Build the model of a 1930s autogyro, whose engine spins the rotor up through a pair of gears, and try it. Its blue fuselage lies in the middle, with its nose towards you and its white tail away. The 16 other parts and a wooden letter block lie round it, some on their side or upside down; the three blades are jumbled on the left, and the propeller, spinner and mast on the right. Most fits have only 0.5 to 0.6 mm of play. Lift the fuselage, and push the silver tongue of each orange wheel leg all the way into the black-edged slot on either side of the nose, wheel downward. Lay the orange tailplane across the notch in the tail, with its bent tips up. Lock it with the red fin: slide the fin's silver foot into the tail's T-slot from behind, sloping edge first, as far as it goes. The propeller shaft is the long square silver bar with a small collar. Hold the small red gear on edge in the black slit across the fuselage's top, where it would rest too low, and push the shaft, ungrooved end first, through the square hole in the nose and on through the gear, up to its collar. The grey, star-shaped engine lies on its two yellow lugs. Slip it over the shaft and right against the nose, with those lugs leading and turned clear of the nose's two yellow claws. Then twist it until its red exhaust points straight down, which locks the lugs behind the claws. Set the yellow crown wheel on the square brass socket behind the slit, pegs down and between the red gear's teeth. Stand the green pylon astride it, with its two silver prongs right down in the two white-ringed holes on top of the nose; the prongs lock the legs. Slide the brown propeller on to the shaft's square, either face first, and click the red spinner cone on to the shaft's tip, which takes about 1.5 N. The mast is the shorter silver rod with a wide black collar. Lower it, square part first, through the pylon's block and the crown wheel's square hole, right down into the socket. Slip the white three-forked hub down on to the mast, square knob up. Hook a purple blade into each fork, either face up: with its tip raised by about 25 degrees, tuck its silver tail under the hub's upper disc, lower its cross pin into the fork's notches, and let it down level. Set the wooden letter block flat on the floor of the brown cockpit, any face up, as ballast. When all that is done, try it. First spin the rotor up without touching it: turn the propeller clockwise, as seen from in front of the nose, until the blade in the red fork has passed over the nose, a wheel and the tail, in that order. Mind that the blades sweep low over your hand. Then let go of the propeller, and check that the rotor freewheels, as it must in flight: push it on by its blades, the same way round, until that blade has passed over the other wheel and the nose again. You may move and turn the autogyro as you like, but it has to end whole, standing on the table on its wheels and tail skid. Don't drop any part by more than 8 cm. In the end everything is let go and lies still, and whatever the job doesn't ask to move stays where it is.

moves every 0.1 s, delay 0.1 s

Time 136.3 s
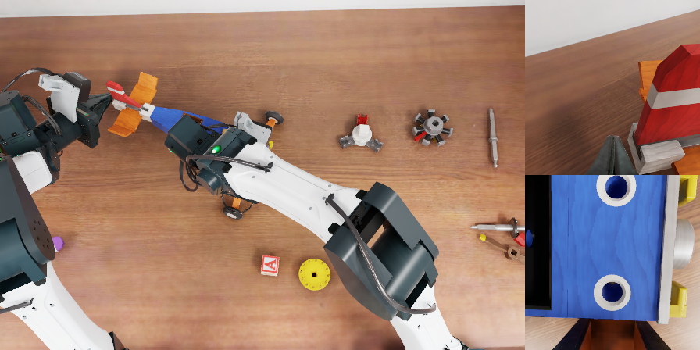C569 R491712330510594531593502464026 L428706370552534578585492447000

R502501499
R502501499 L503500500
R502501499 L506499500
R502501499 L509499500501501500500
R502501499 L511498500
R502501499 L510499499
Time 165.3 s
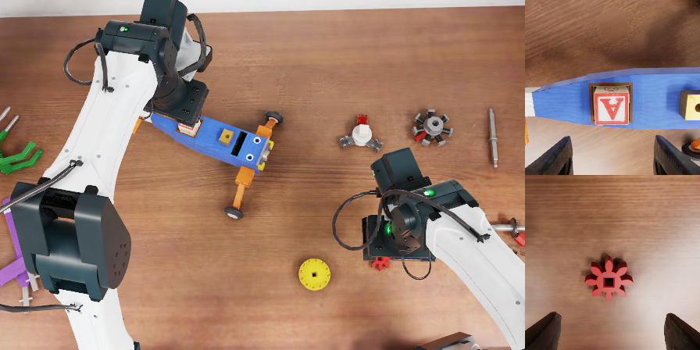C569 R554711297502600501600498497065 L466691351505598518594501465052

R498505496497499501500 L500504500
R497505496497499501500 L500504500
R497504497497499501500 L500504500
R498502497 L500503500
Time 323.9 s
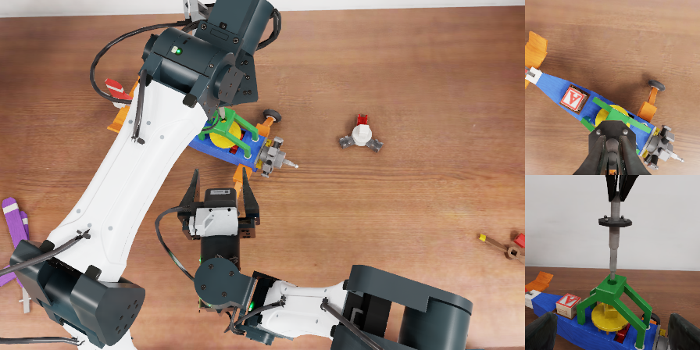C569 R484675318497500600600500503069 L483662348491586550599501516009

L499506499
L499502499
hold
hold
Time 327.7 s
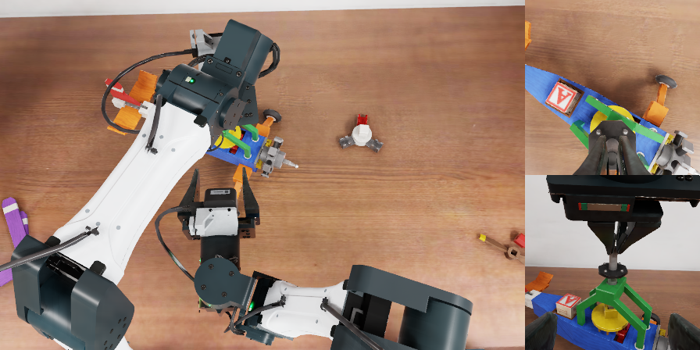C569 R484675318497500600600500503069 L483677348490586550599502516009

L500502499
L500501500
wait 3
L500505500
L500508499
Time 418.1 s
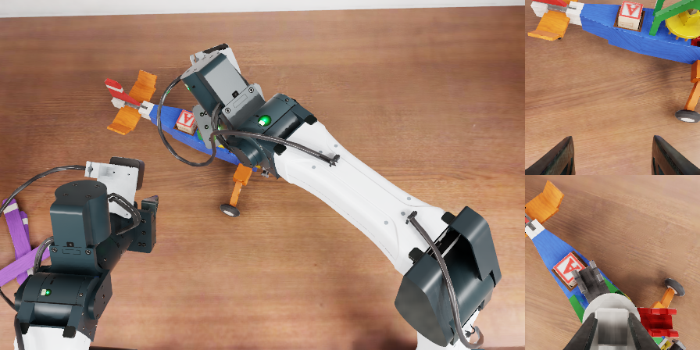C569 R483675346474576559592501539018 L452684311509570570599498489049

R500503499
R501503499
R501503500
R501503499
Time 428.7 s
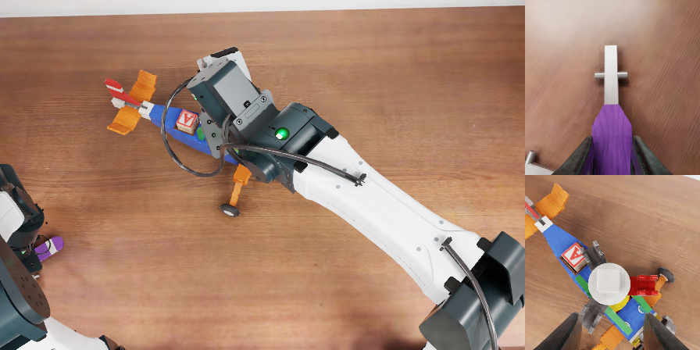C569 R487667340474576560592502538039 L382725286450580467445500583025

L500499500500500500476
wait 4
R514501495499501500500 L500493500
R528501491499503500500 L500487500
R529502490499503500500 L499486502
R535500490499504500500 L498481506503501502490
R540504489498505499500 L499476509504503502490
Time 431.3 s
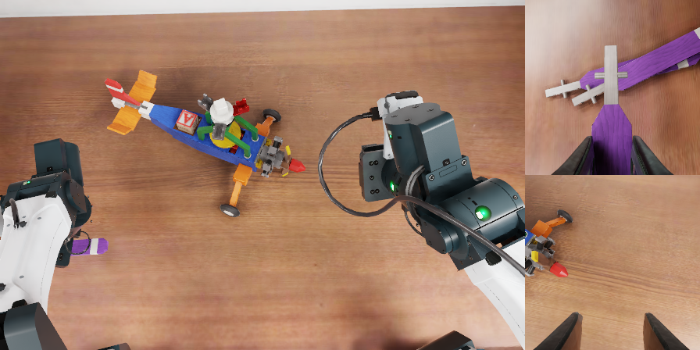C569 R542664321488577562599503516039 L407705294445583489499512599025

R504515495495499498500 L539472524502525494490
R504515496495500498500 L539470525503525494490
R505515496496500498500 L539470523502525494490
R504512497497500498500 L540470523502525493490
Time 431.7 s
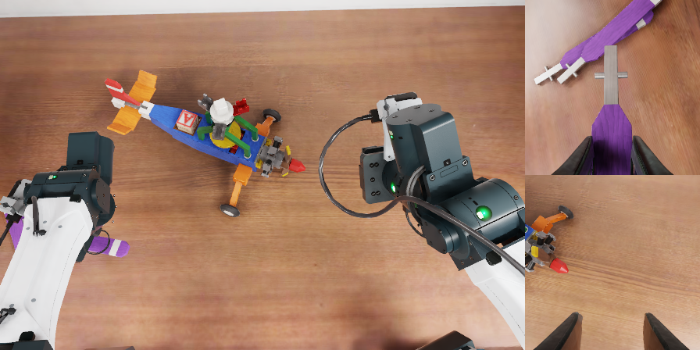C569 R542666320487579560598502517039 L420698299448585502529516594025

R502507498 L540470522502525493490
R501502500 L541470521502526493490
L542470520502526492490
L543470520501526492490
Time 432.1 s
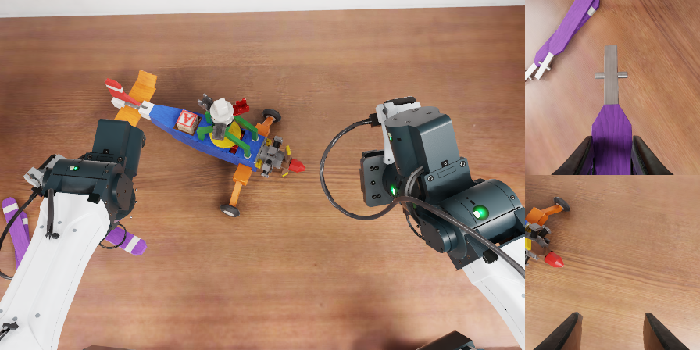C569 R543667320488580559598502517039 L431691305454588513554517583025

L544470519501526492490
L544471518500526492490
L544473517499527493490
L544474517498527493490
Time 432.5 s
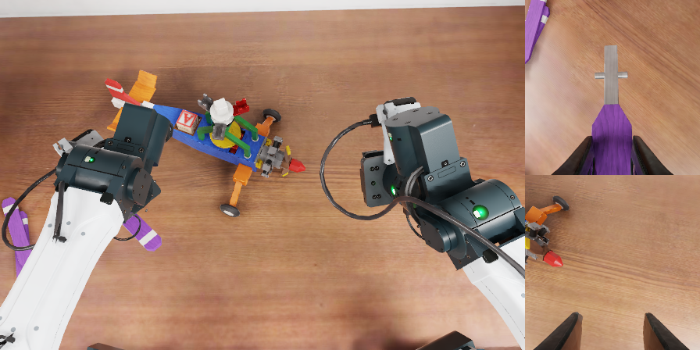C569 R543667320488580559598502518039 L442684310462590522572514568025

L545474516498527493490
L546473516498527492490
L546473515497528492490
L546473514497528492490
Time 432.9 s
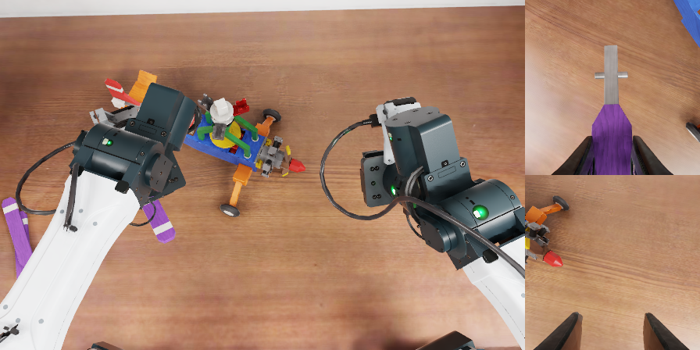C569 R543667320488580559598502517039 L454677315472592527588513546025

L547474513497528492490
L546475512498528492490
L545475511498527492490
L533481507499519494490
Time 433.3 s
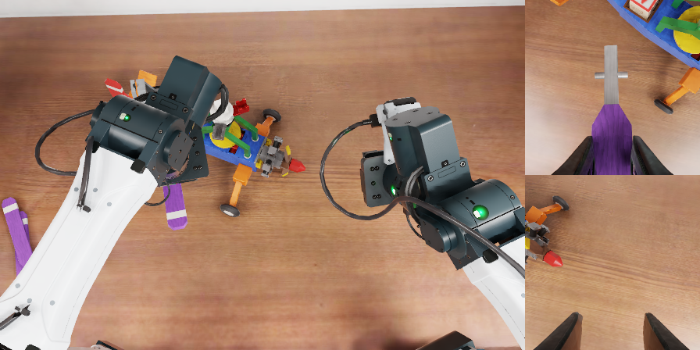C569 R543667320488580559598502517039 L467670320485595529598510517025

L531482506499517494490
L529483505499516494490
L526484504500514494490
L525487503499514494490
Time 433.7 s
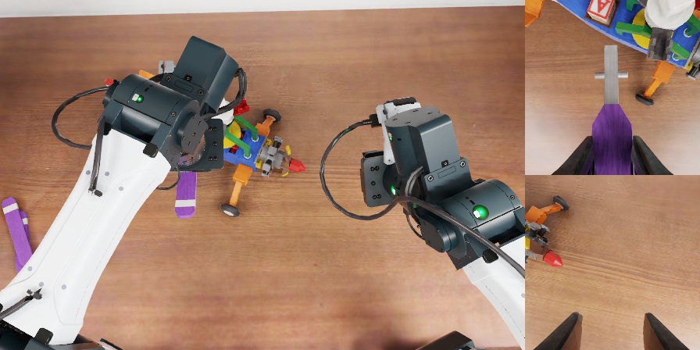C569 R543667320488580559598502517039 L474667322491595529600508503025

L524489503499513494490
L522491504500511494490
L518496501500508495490
L514498501500505495490
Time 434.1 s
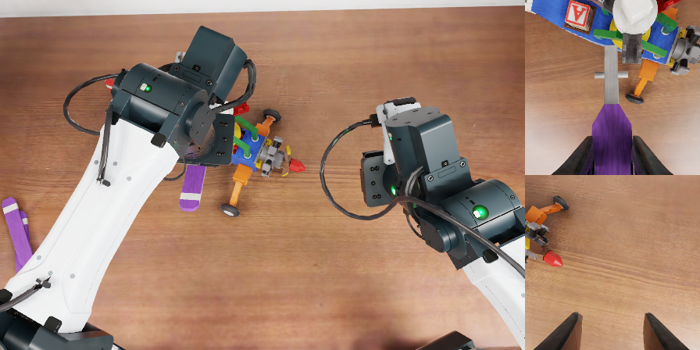C569 R543667320488580559598502517039 L477667323495596528600507494025

L513500502501504495490
L512503502501503496490
L510506500500503497490
L509508498499502497490
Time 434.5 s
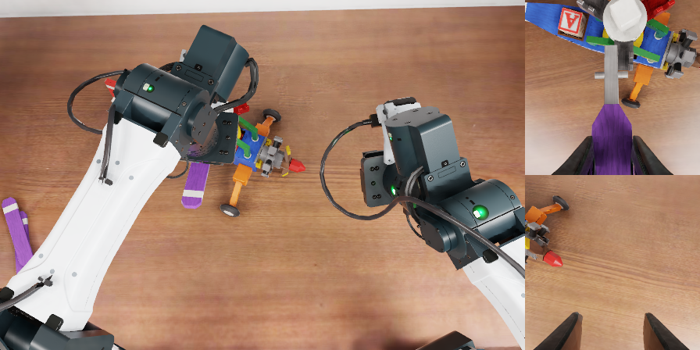C569 R543667320488580559598502517039 L478668325497596529600506492025

L509505498499502497490
L508502497499502497490
L508500497499502496490
L508500497499502496490
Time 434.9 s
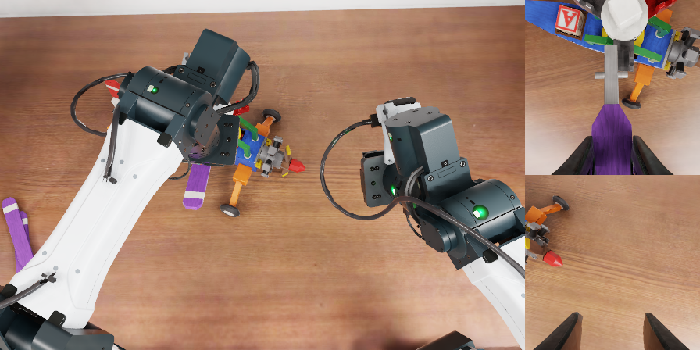C569 R543667320488580559598502517039 L479669325496596528599506492025

L509499498500502496490
L508499498500502497490
L507499497500502497490
L505499497
L503498498
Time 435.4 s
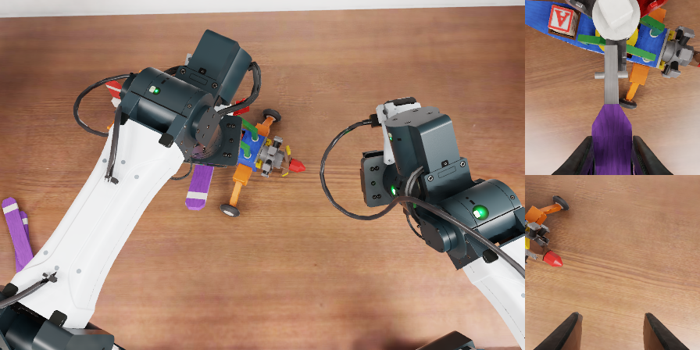C569 R543667320488580559598502517039 L480670325499596528599504491025

L501497499
L501496500
L500496500
L500496500
L499496500
L499496500
L499497500
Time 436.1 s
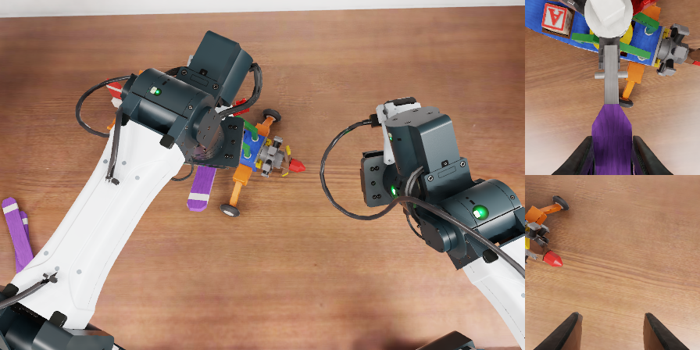C569 R543667320488580559598502517039 L481670324500596528599503490025

hold
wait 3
L499499501499500499490
L497499502498501499490
L498499502
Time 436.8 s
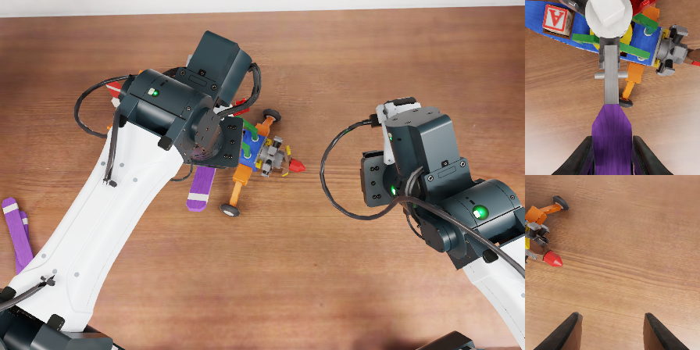C569 R543667320488580559598502517039 L481669324500596528599503489025

L499498501
L499498502
L498499502
L498499502
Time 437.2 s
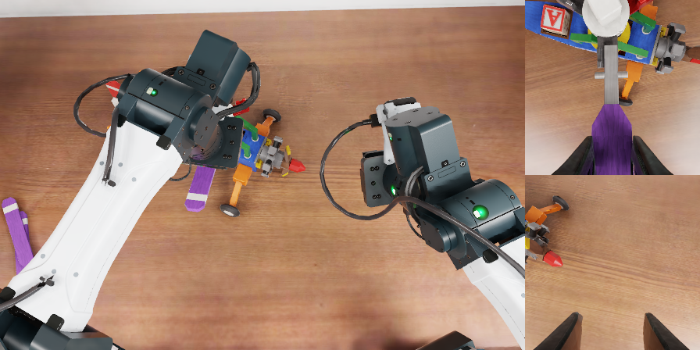C569 R543667320488580559598502517039 L481669324501596528599502488025

L499500502
L500501502
L500503502
L500504501
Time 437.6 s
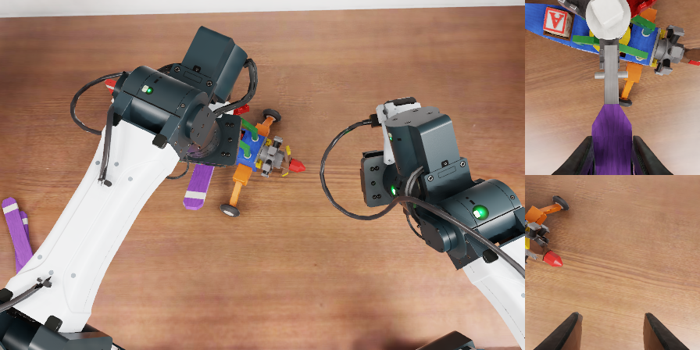C569 R543667320488580559598502517039 L481668324502596528599502488025

L500503500
L500502500
hold
hold
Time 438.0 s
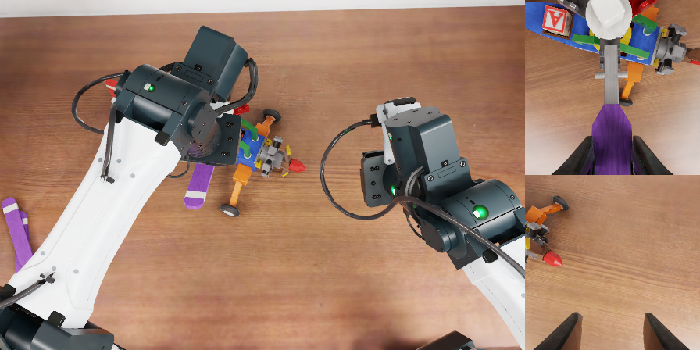C569 R543667320488580559598502517039 L480669325501596527599502488025

L500504500
L499507501499499500490
L499507501
L499507500
L500507500
L500506500
L500506500
L500506500
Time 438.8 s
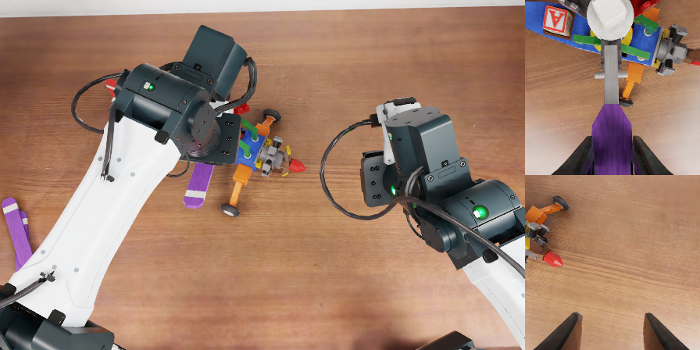C569 R543667320488580559598502517039 L480669325501596527599502489025

L500508499
L499509499
L499506499
L499502499
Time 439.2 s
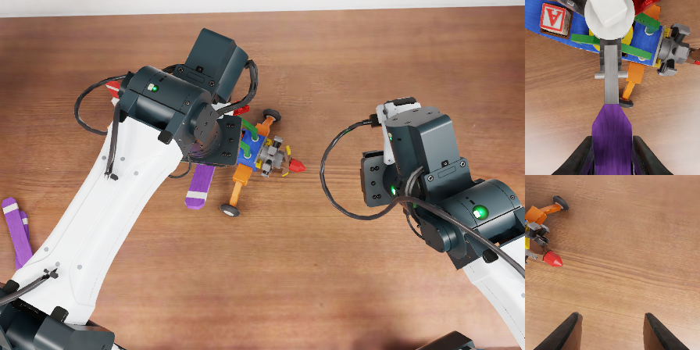C569 R543667320488580559598502517039 L480671325501596526599502489025

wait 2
L500501500
L500503501
L500503500
hold
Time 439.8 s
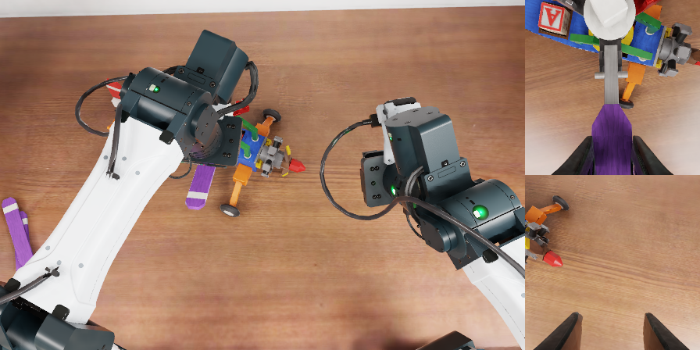C569 R543667320488580559598502517039 L480672325501596526599502489025

hold
hold
L500502501
L500504502
L500503503
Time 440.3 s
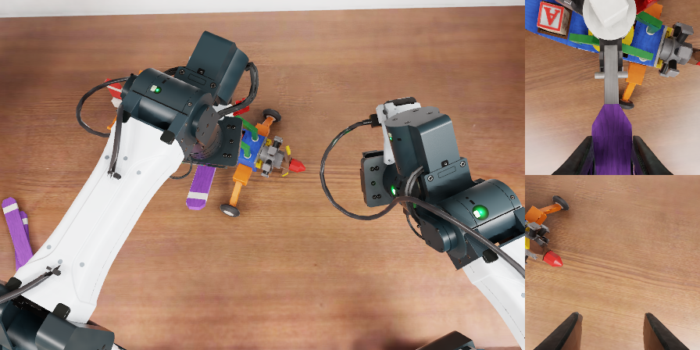C569 R543667320488580559598502517039 L480673325501596526599502489025

L500502504
L500501504
L501501503
L501499503
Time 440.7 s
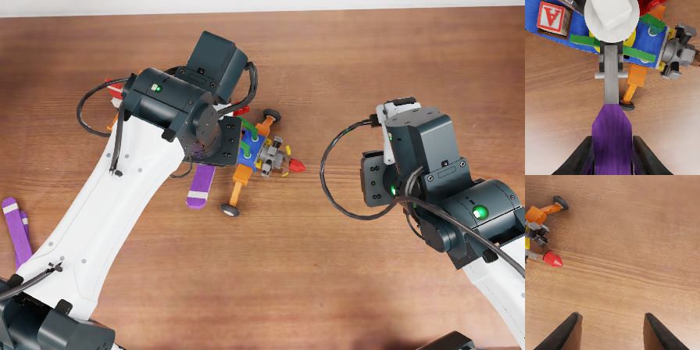C569 R543667320488580559598502517039 L480674326501597526599502489025

L501498502
L501498502
L502498502
L501498502
L501498502
L501498502
L501498502
L501498502
L501498501
L501498501
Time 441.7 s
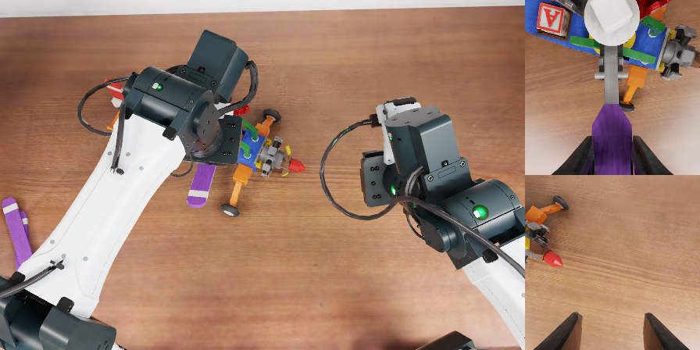C569 R543667320488580559598502517039 L480674327501597526599502489025

hold
hold
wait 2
L500500499502501499490
L499501499503501499490
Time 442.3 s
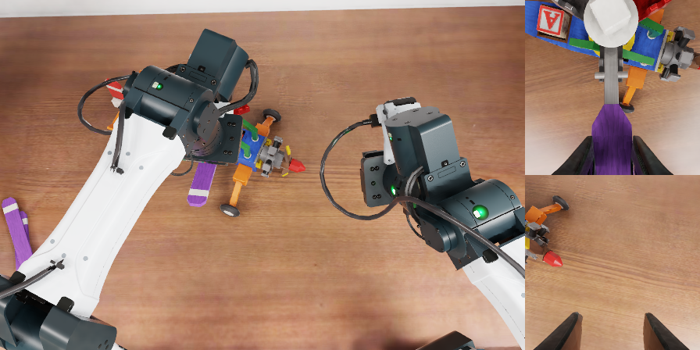C569 R543667320488580559598502517039 L481673327501596527599502489025

L498502497503501500490
L496502493503502500490
L496500492
L496500492
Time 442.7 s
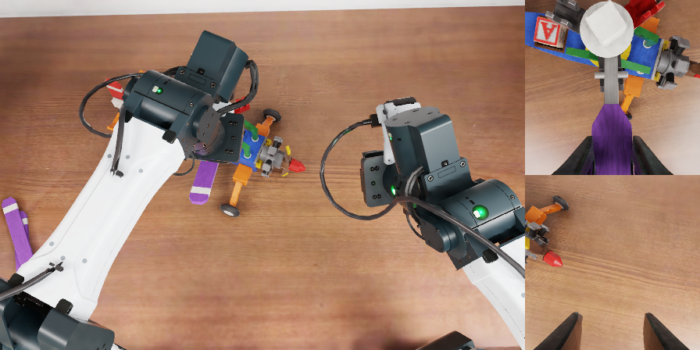C569 R543667320488580559598502517039 L481674328503595530599501488025

L497500493
L497500493
L497500493
L497499495
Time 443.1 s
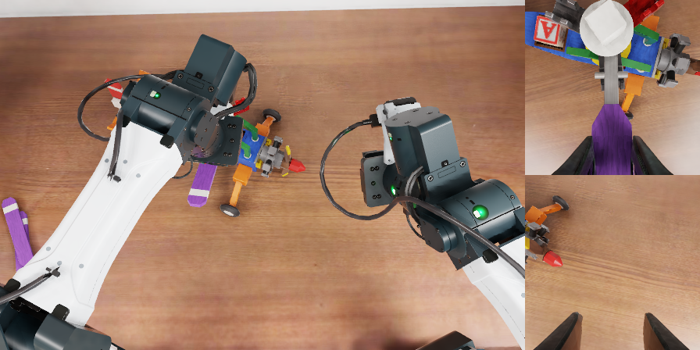C569 R543667320488580559598502517039 L481674327503595531599501487025

L499501497502500500490
L499503498504500500490
L499504498505499500490
L498503498505499500490
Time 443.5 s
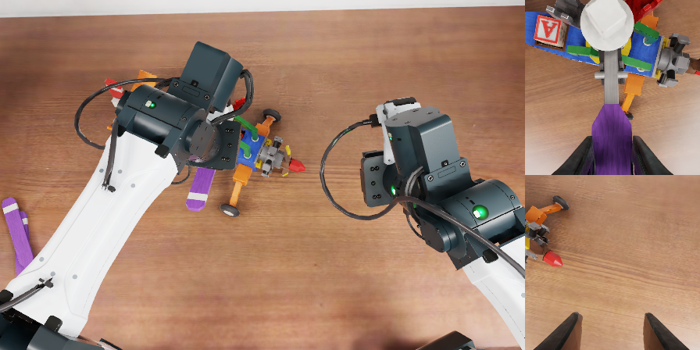C569 R543667320488580559598502517039 L481674327505594533599500487025

L498503498506499501490
L499504498506499501490
L499504498506499501490
L498504498506499501490
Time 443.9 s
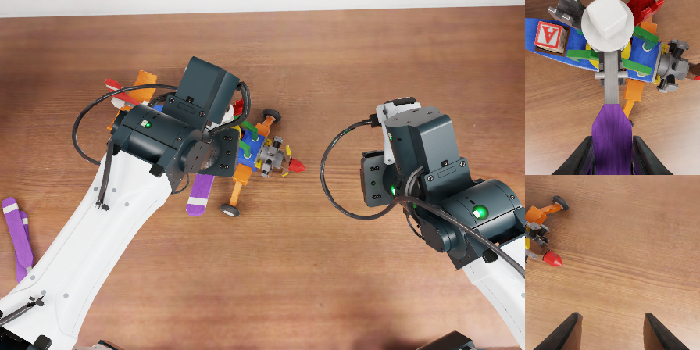C569 R543667320488580559598502517039 L481676327506592540599499487025

L498504498505499501490
L499504498505499501490
L499503499504499501490
L499502499
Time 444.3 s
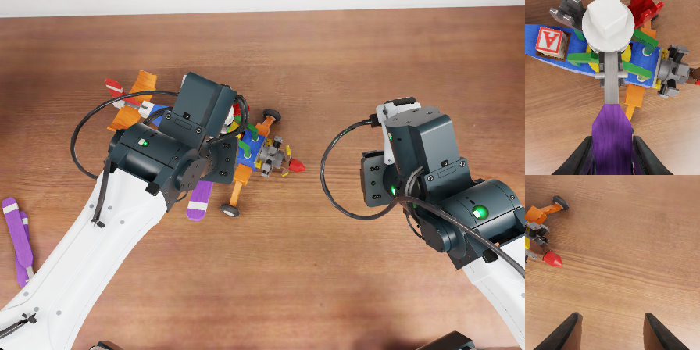C569 R543667320488580559598502517039 L480677326507589545599499486025

hold
hold
hold
hold
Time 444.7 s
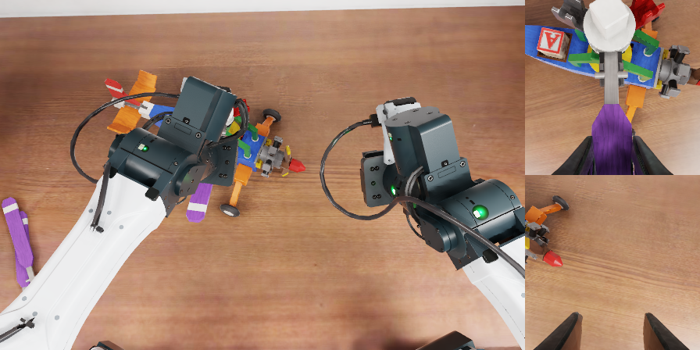C569 R543667320488580559598502517039 L480677326506588546599500486025

hold
hold
hold
hold
